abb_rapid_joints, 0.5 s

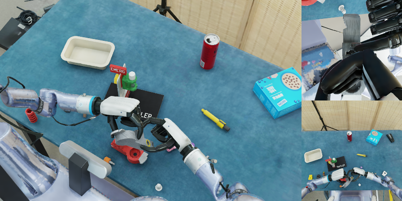R joints 39 -105 21 -48 34 -65 -85, 288 1 156, -67 72 19, 74 66 13, 47, tips -26 90 120, -43 125 140, -31 76 72, -48 78 65, -63 79 55. L joints -25 -109 -43 -54 -7 -72 112, 263 16 175, -59 -73 -34, 50 -66 55, 31, tips 10 93 116, 31 118 140, 28 79 84, 44 75 72, 59 76 62. Camera -125 -304 1135, 46 31 -83, 55 -83 0
T_ROB_R: MoveAbsJ [38.5,-104.5,21.0,-47.6,34.3,-64.6,-84.9], vmax, fine, tool0;
T_ROB_R: g_MoveTo 46.7;
T_ROB_R: Set_thumb [-25.8,89.5,119.9];
T_ROB_R: Set_index [-43.0,124.8,140.5];
T_ROB_R: Set_middle [-30.6,76.4,72.3];
T_ROB_R: Set_ring [-47.6,78.0,65.1];
T_ROB_R: Set_little [-62.7,79.3,54.7];
T_ROB_L: MoveAbsJ [-24.7,-109.5,-42.7,-53.6,-7.1,-72.4,112.5], vmax, fine, tool0;
T_ROB_L: g_MoveTo 31.2;
T_ROB_L: Set_thumb [9.6,93.3,116.2];
T_ROB_L: Set_index [30.7,117.8,139.6];
T_ROB_L: Set_middle [28.5,79.1,83.7];
T_ROB_L: Set_ring [43.7,74.6,72.4];
T_ROB_L: Set_little [58.9,76.0,61.9];

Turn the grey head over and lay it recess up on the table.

T_ROB_R: MoveAbsJ [39.7,-100.6,21.4,-47.7,34.5,-66.1,-81.6], vmax, fine, tool0;
T_ROB_R: g_MoveTo 60.4;
T_ROB_R: Set_thumb [-26.5,88.3,121.4];
T_ROB_R: Set_index [-43.0,127.6,140.9];
T_ROB_L: MoveAbsJ [-24.6,-109.2,-42.8,-54.2,-7.2,-72.2,112.4], vmax, fine, tool0;
T_ROB_L: g_MoveTo 0.0;
T_ROB_L: Set_thumb [9.8,92.8,116.9];
T_ROB_L: Set_index [30.7,118.6,139.8];
